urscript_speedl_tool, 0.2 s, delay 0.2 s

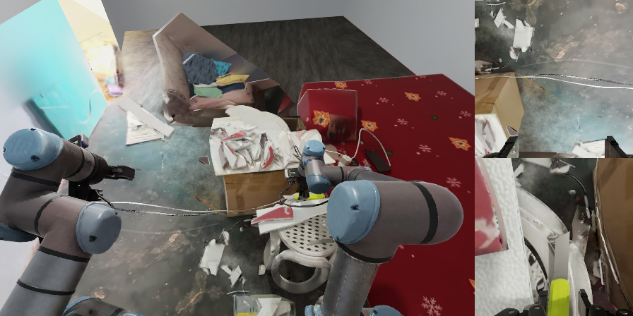R 267 950 613, 0 100 -1, -2 1 100, 34. L -376 565 433, -2 88 47, -100 -2 -2, 88. Camera 974, -2 75 66, 100 2 0

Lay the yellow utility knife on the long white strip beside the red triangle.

speedl(in_tool([0.000, 0.000, 0.000, 0.00, 0.00, 0.00]), a=5) # right
rq_move(156) # right
speedl(in_tool([0.000, 0.000, 0.000, 0.00, 0.00, 0.00]), a=5) # left
rq_move(0) # left
